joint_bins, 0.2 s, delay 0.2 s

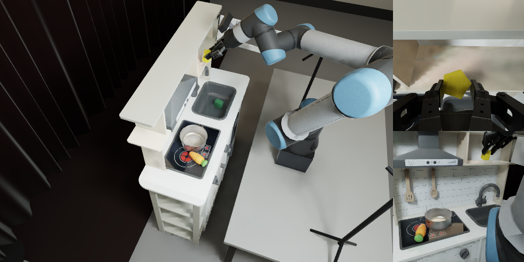R joints -220 -116 133 -143 -64 -32, 461 -71 321, 68 0 -73, 1 -100 0, 36. Camera 180 884 1077, 20 -58 -79, -94 -34 1

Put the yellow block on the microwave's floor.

133 136 124 122 125 132 1
